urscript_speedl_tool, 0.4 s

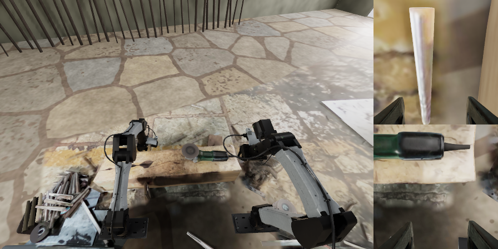R 287 641 354, -17 94 28, 98 16 7, 47. L -277 946 568, 2 99 -12, 7 -12 -99, 54. Camera 1002, 2 76 65, 100 -2 0

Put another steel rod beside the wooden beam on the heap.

speedl(in_tool([0.000, 0.000, 0.000, 0.00, 0.00, 0.00]), a=5) # right
rq_move(131) # right
speedl(in_tool([0.007, -0.005, 0.017, 0.16, -0.03, 0.02]), a=5) # left
rq_move(111) # left
